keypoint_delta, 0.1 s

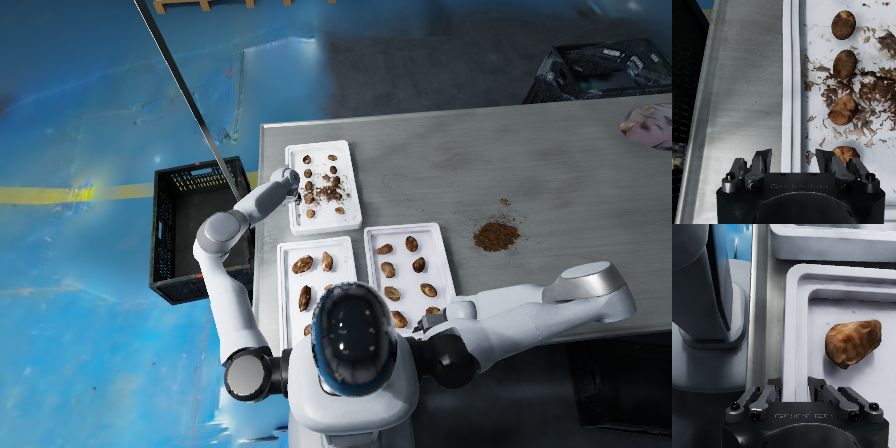R 248 1327 321, -33 95 2, -9 -5 99, 28. L -212 1268 846, -6 94 34, 99 2 14, 48. Camera 1374, -2 86 51, 100 2 0

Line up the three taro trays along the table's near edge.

R492498493497499508499501487 L500500500504500501496500499
